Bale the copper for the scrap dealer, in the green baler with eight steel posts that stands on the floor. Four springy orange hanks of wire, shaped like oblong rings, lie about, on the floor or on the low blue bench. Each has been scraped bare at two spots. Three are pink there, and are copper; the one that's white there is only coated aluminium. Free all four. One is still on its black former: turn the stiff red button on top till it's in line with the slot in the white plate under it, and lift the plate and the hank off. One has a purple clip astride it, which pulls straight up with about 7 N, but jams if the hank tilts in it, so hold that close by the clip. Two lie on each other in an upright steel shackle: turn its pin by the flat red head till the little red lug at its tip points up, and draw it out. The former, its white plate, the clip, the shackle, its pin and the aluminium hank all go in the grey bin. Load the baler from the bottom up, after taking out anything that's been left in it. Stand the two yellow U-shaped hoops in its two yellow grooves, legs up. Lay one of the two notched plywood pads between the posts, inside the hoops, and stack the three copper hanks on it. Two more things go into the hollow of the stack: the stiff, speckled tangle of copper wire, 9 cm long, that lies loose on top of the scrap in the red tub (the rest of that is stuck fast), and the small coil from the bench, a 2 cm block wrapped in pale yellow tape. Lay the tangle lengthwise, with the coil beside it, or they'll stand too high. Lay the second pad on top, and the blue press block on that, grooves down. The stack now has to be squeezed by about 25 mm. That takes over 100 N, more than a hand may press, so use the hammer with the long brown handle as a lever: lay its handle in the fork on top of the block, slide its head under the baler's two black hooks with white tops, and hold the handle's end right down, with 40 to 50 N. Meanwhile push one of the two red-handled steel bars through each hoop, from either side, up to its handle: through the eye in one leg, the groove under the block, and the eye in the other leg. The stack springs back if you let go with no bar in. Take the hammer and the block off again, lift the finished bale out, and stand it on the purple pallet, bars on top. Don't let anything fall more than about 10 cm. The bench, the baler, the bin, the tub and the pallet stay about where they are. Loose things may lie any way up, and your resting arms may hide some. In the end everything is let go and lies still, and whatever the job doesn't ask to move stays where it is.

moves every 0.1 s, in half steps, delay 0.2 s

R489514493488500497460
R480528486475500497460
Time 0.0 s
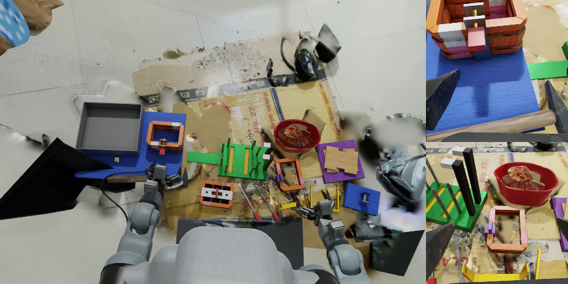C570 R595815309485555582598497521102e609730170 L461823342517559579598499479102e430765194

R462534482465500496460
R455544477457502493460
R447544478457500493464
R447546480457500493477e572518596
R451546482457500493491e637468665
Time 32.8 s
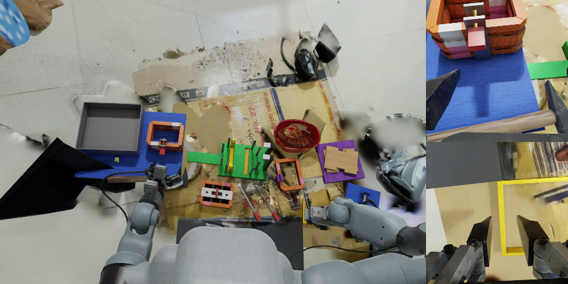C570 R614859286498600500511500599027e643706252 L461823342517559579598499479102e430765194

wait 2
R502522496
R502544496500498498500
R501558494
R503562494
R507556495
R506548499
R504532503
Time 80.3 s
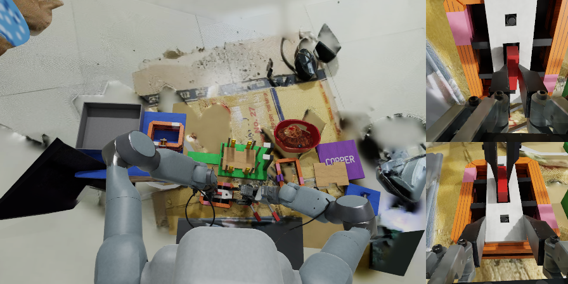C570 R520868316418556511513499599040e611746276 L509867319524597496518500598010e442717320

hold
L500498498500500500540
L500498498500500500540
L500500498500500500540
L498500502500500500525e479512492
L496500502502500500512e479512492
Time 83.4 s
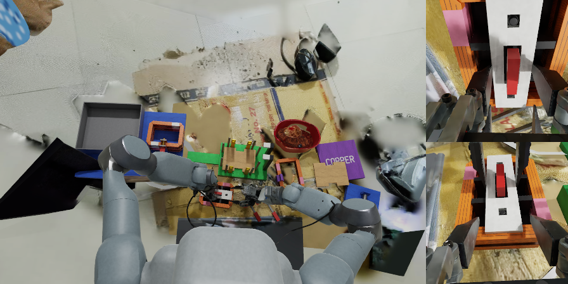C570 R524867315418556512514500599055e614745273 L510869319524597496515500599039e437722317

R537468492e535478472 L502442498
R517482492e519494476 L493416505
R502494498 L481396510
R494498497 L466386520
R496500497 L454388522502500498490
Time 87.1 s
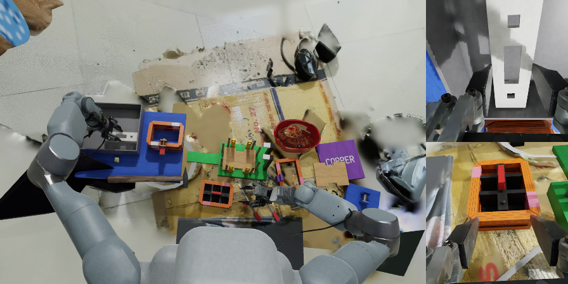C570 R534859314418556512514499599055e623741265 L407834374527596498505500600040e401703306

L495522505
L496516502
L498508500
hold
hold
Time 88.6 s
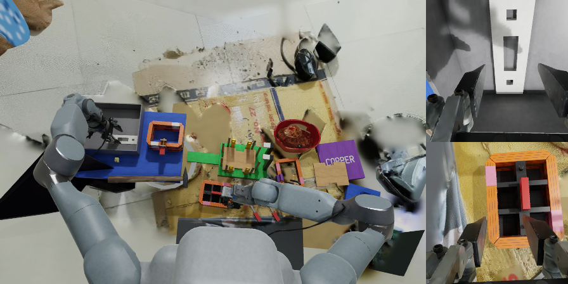C570 R515853308458591506514500599039e615735279 L405834374526597499505500600053e402706306

R524476614499494440500e269286707 L502492498
R545480622504496447500e294324631 L500502496
R540480616507498461500e344382563 L498502496
R528492563506500479500
R511500523503498494500
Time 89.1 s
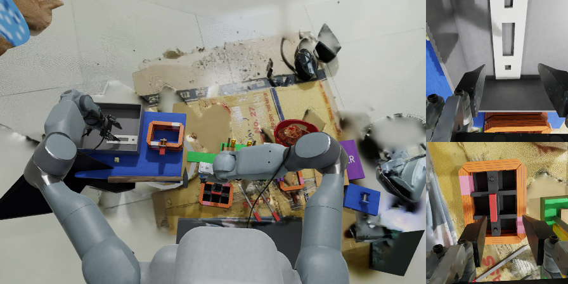C570 R509845324493600499514502599039e577707315 L406829374527596499505500600053e400700305

R508502501
hold
R500500504
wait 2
R500502498502486500500
R499502494502472500500
R498504486500456500500
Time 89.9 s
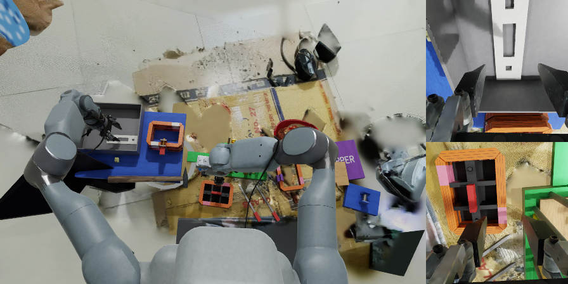C570 R512845329499600500513500599039e569702317 L406829374526596498505500600053e400700305

R500504486500446500500
R504506485500446498500
R504506485500446498500
R500506482500446498500
R497506478498446500500
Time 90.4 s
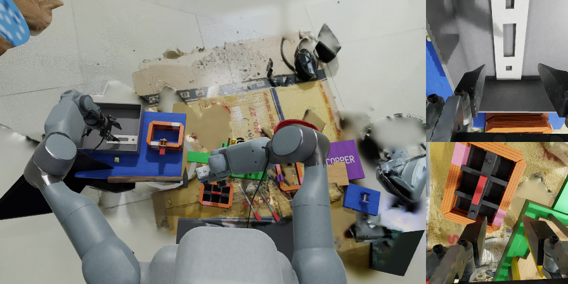C570 R511846327498600501467499595039e562698318 L406829374526596498505500600053e400700305

R491506477498446500500e508516499
R496506480500446500500e508516499
R493508477498446502500
R495508478498446500500
R500506482498446498500e506514497
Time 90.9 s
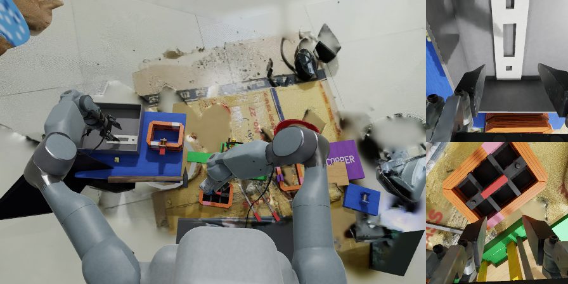C570 R511848323499600500424499565039e563700318 L406829374526596498505500600053e400700305

R496506480498446500500e510516499
R493506479498446500500
R495506476498446500500
R498508480500446500500e506514497
R502508480500446500500e510518497
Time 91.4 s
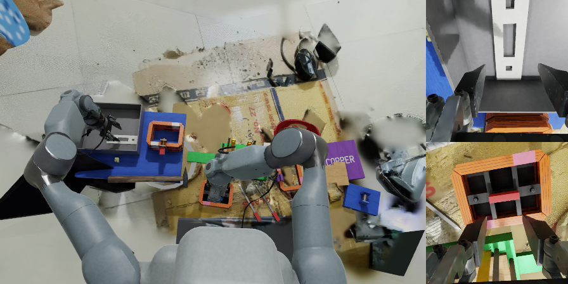C570 R510849320499600499403500524039e562702318 L406829374526596498505500600053e400700305

R495508476498446500500
R493506479498446500500
R498506480498444500500e506514497
R500508480498446498500e512518497
R495508476498448500500
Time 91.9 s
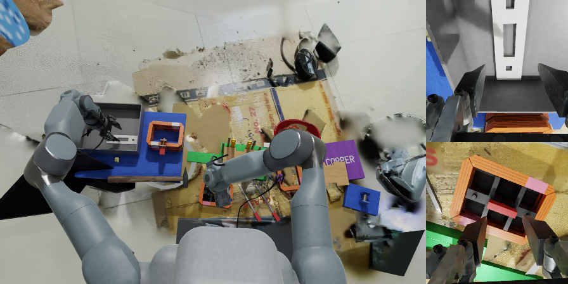C570 R508851316500600499406500466039e562704317 L406829374526596498505500600053e400700305

R491506479498446502500
R500506480500444500500e508514497
R502506482500446498500e512520497
R497506474498448500500
R493506479498446500500
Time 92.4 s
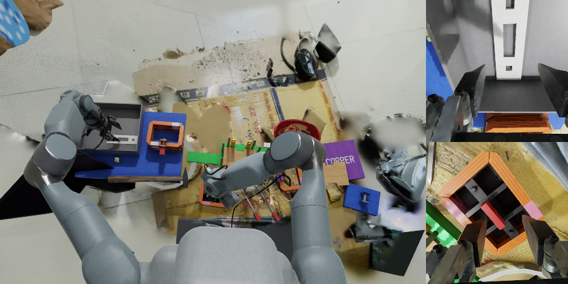C570 R508853313501600500435501424039e562707317 L406829374526596498505500600053e400700305

R500506480498446498500e502512498
R500506480498448500500e506514497
R498504482498462500500
R500504484498474500500
R501502492500486500500
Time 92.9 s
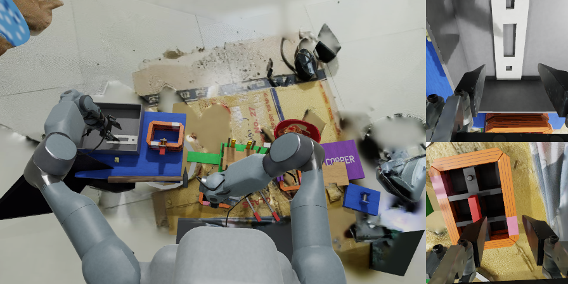C570 R506855308501600500479500402039e563709317 L406829374526596498505500600053e400700305

R504500498
hold
hold
R500520498
R498542498
R498558496
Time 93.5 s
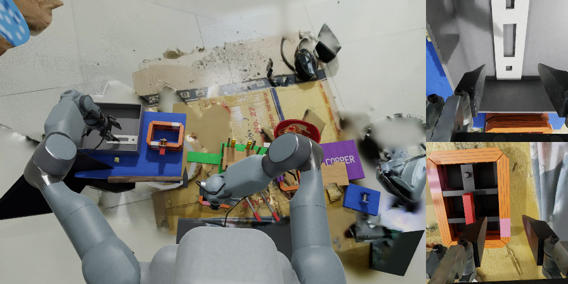C570 R506855307501600500487500401039e562709317 L406829374526596498505500600053e400700305

R496560498
R498554500
R498546500
R498530502
R498520500
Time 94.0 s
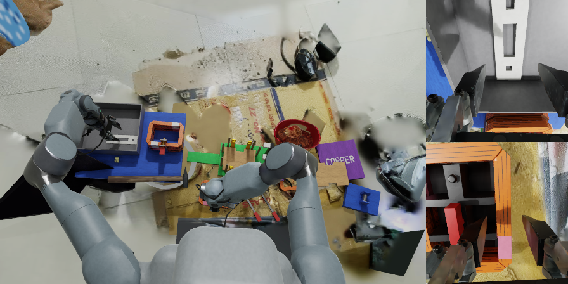C570 R506868306501600500488500401039e562722313 L406829374526596498505500600053e400700305

R498514500
R498514500
R498508500500500498461e507516493
R498502500500500498461e507512495
R496500498498502502474
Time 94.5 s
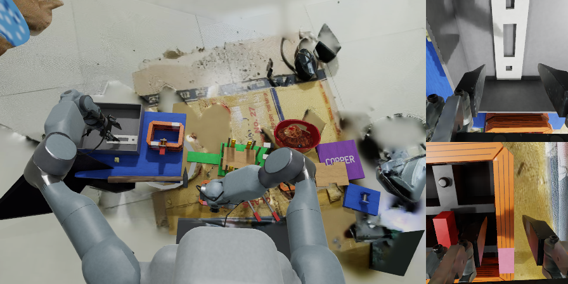C570 R506873306501600500488500401033e562727311 L406829374526596498505500600053e400700305

R498500500500502502485
R498500500500502500485
R498500500500500500485
R498486500
R498472500
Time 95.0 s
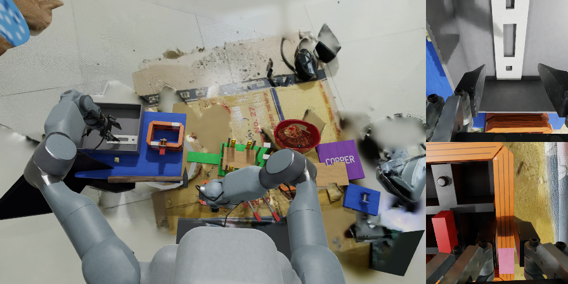C570 R506874306502600500487500401016e563728310 L406829374526596498505500600053e400700305

R498454502
R498444502
R496446502
R496456500
R496476500
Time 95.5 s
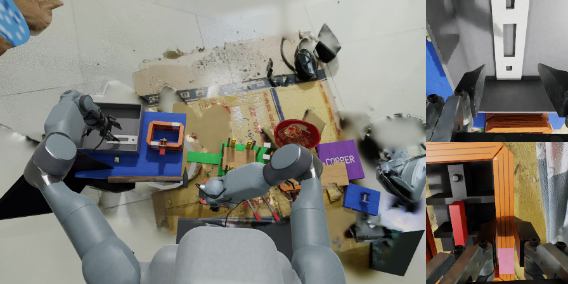C570 R506866306502600500487500401016e565723312 L406829374526596498505500600053e400700305

R496490500
hold
R498498502
R498498504
R498498504
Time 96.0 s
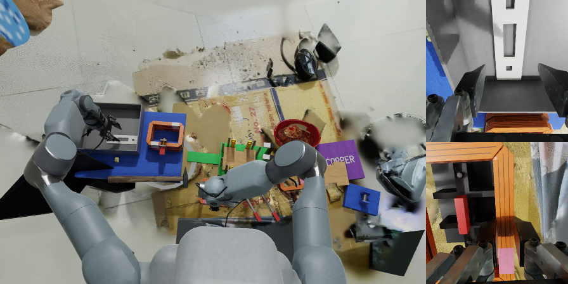C570 R506860306502600500487500401016e568719314 L406829374526596498505500600053e400700305

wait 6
R500468500
R500438500
R496402500
R495380495e510396519
R504386514e506382517
R518404536502498502490
R547452571502502502490
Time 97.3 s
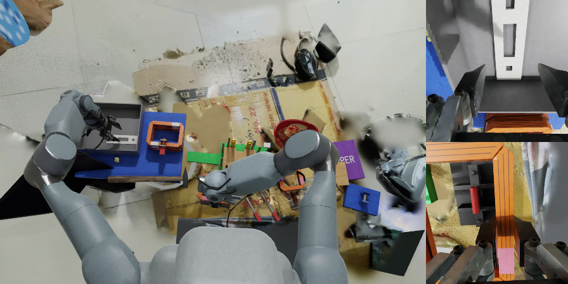C570 R506839307501600499486499401016e572704316 L406829374526596498505500600053e400700305

R560490596500502504490e520440496
R576506612e508448497
R583502619504500498490
R582504609503498496490
R581506601501496494490
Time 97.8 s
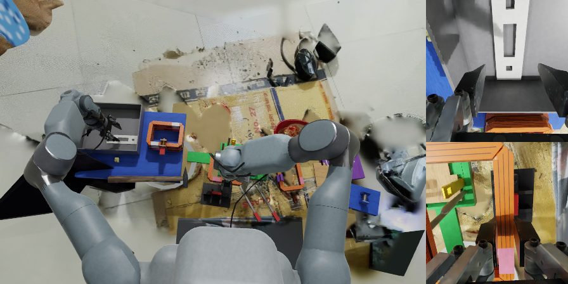C570 R518831327498600499487499401016e576687316 L406829374526596498505500600053e400700305

R564510577
R547514559502498496490
R523512523
R509508507
R500504498
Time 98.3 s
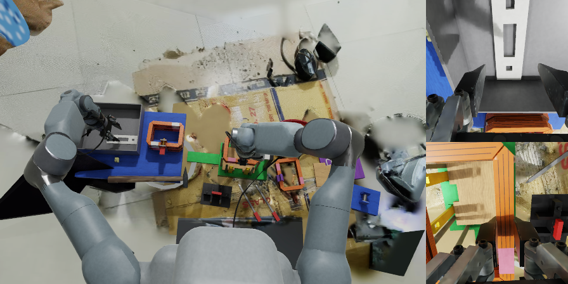C570 R533833346501600500490500401016e577685316 L406829374526596498505500600053e400700305

R502502498
R502502498
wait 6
R500516498
R500532498502500500490
R502544500
R502548500
R500562504e500564500
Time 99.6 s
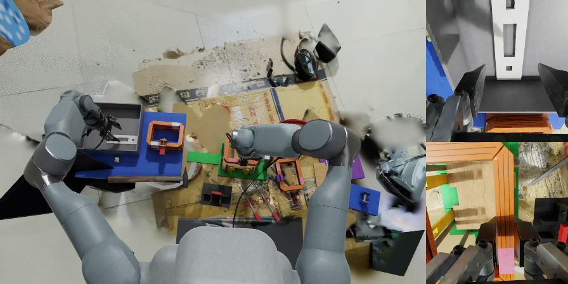C570 R533836346502600500490500400016e576687316 L406829374526596498505500600053e400700305

R502576504e500578496
R500582502
R500582504
R502568504
R504554503e501560488
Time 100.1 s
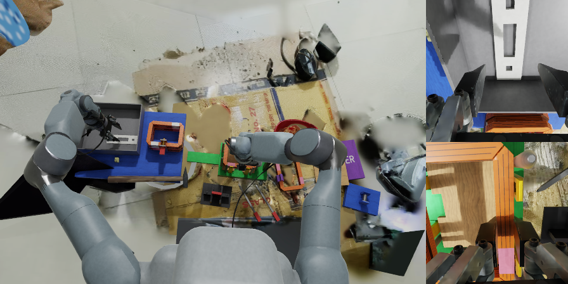C570 R533855346501600500491500400016e574704316 L406829374526596498505500600053e400700305

R502536504e509546487
R500524502
R500508504
R500502504
R500502504
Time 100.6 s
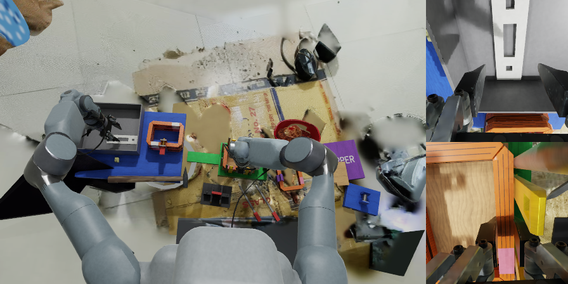C570 R533865346502600500490500400016e573715314 L406829374526596498505500600053e400700305

R500502504
R500502504
R500502504
R500502504
R500502504
R500502504
R500502504
R500502504
R500502504
R500502504
R500502504502500500515 L525482487500500502487
R500502504502500500515 L549464474500500504487
R500502504500500500512 L588442459502504502490
L608432447500506504500
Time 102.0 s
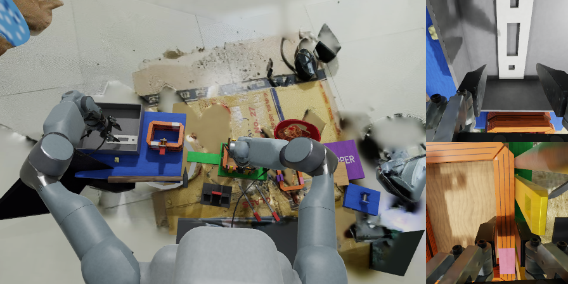C570 R533865346502600500490501400022e573715314 L408828372524597499504500600047e398696304

R500476500e524490499 L619434437498506504500
R502450498e536470502 L623440437500508504500
R496418500 L623458431500508504500
R494398501 L625472431501506506500
R497394478 L626490428499506506500
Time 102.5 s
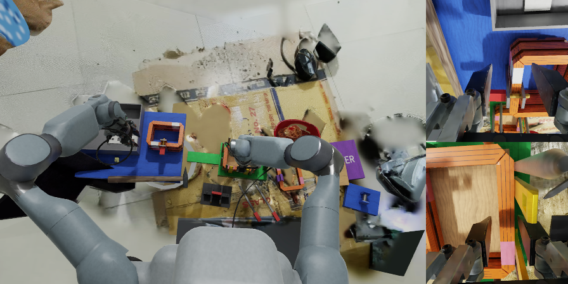C570 R534861346502600500490500400029e577713314 L430814361519598499506500600041e393678298

R501400456 L631500430499508506500
R493440410 L623520431499506506500e539518540
R484476383e521470493 L621536431499506506500e550532548
R519506389e515476494 L613552432499506506500
R564516426 L609560437501506506500
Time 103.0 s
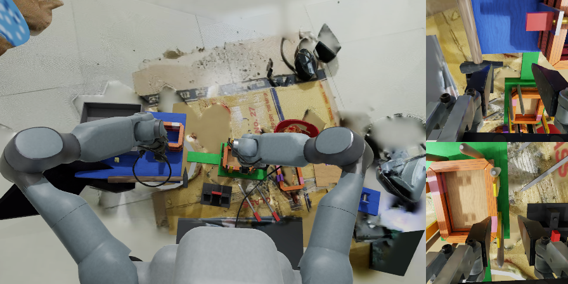C570 R534838336502600502489502401029e589695313 L462813344511599500509499600041e402676304

R601522472 L602572439499504506500
R606522493e531478486 L600580440499504506500e608556558
R587516506e513476492 L591588449501504506500e619556552
R567510508 L579592454501504508500
R533504504 L571596457499502508500
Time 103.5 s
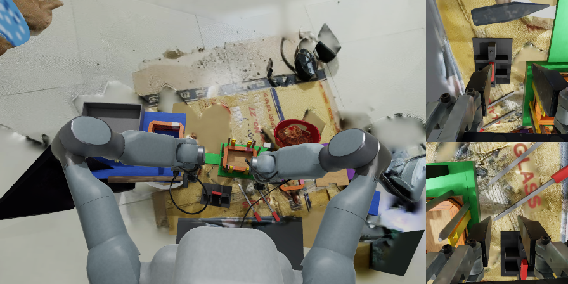C570 R551842324501600500491500400029e596690310 L490831329505600500512499599041e422690318

R512500503 L578594460499502506500e608580513
L561572473e592552507
Re485492506 L539550485
Re485492506 L514526498
L506508499
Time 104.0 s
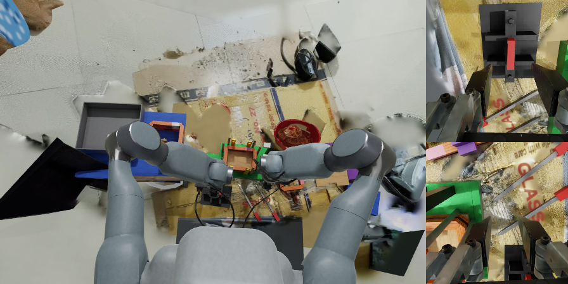C570 R557843325502600500490500400029e597689310 L507852318500600499514501599041e447707323

L501500506
L500500504
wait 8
L502520502500502502500
L502542502
L500558498
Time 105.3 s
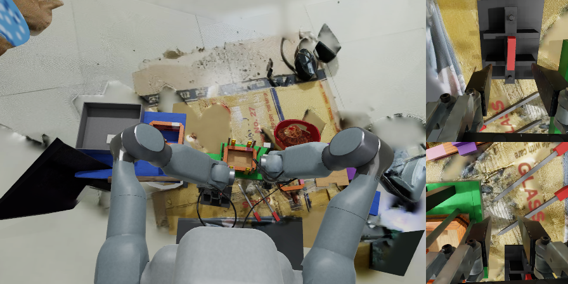C570 R557843325502600500490500400029e595688310 L508854318500600500514500599041e449709323

L496564498
L498558500
L496548500
L496532500
L498522498
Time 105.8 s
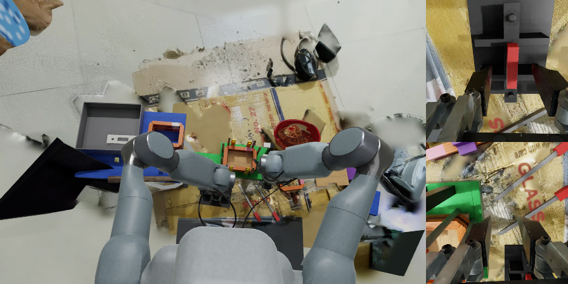C570 R557843325502600500490500400029e595688310 L509868319499600500515500599041e454719320

L500516498
L500514498
L498508498500500500460
L500504496500500500460e492508497
L500502496500500500472
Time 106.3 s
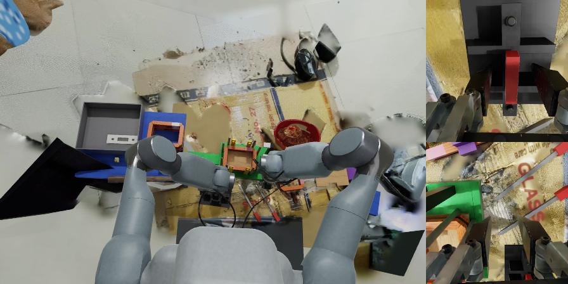C570 R557843325502600500490500400029e595688310 L509872319499600500514500599035e456723319

L500502496500500500485
L500502496500500500485
L498502496500500500485
hold
hold
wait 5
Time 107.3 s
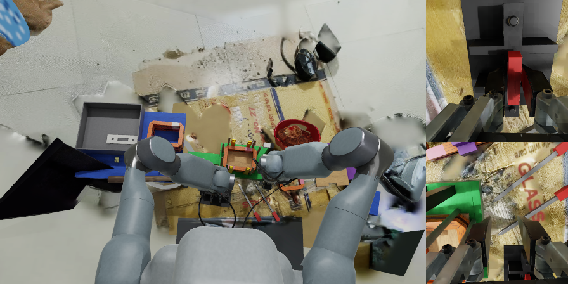C570 R557843325502600500490500400029e595688310 L509872319499600501514500599016e455723319

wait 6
L500490498
L500478498
L502462500
L505452505
L499420506500498498490
L493390511500496498490
L486374520502490500490
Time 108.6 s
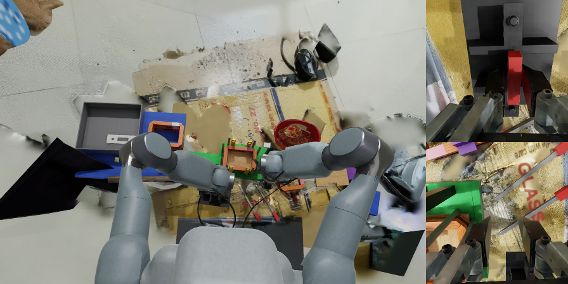C570 R557843325502600500490500400029e595688310 L507865318498600500514500599016e451717320

L482372518500486498490e461388513
L478374517500488498490e468378506
L471372526504488500490
L468374522502486500490
L472374519500486498490e467378480
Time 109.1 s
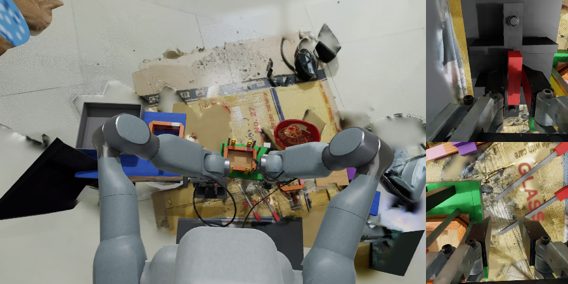C570 R557843325502600500490500400029e595688310 L503838322499600499504501600016e441695323

L459384531500478498490e468376470
L435396546504470502490
L412432557502460502490
L404458560502454500490e443446459
L391480565502450500490e458454465
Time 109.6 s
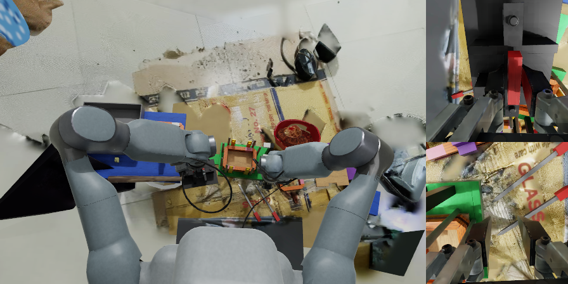C570 R557843325502600500490500400029e595688310 L490809328499600499483500599016e428669317

L388488574502450502490
L386496572502446502490
L390496574502446500490
L390494574502448500490e486482484
L390492576502448502490e503476492
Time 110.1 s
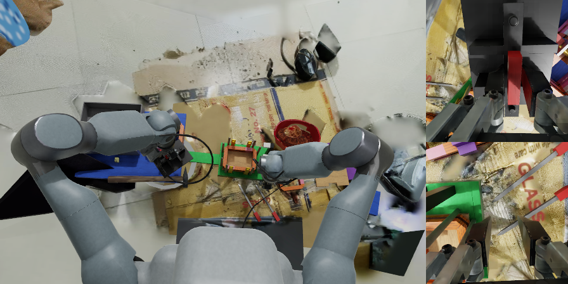C570 R557843325502600500490500400029e595688310 L464804343499600499442501581016e413662308

L386494578502450504490
L386498576502448502490
L388514572502448500490e503516508
L390526572504450502490e517524520
L393542567502456504490
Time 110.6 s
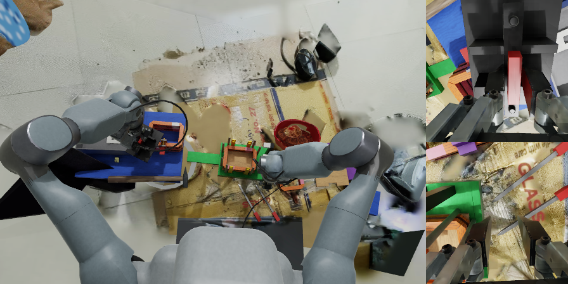C570 R557843325502600500490500400029e595688310 L433805360501600498409501541016e408664305

L403552562502458502490
L431544547502468502490e524550529
L450532536502480502490e531534526
L479512525502492502490
L489500511
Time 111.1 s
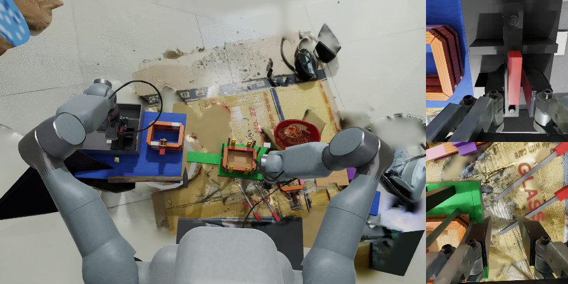C570 R557843325502600500490500400029e595688310 L412816372500600498400501507016e411674311

L503494508
L505494507
L505494507
L505494507
L503496506
L502496504
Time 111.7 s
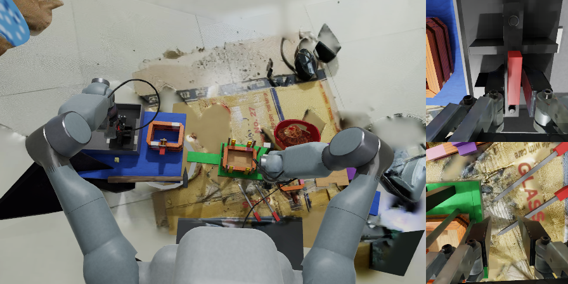C570 R557843325502600500490500400029e595688310 L409818374500600499400500504016e413676313

L502498504
hold
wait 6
L502524500
L502548502
L504564500
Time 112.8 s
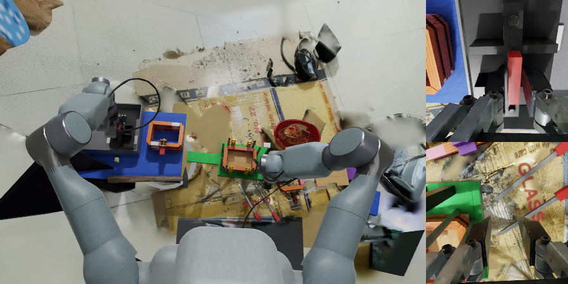C570 R557843325502600500490500400029e595688310 L410818375500600500400500504016e414677313

L502566502e531552520
L502550502e530540519
L494536499
L492524501
L496518500
